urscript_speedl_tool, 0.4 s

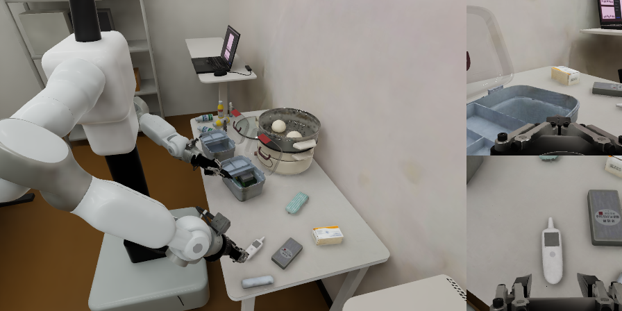R 24 743 484, 40 81 43, 74 0 -67, 56. L -9 725 821, 86 21 -47, -48 0 -88, 0. Camera 822, 0 59 80, 100 0 0

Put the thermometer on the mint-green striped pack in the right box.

speedl(in_tool([-0.001, -0.001, 0.016, 0.00, 0.00, 0.00]), a=5) # right
rq_move(96) # right
speedl(in_tool([0.000, 0.000, 0.000, 0.00, 0.00, 0.00]), a=5) # left
rq_move(254) # left
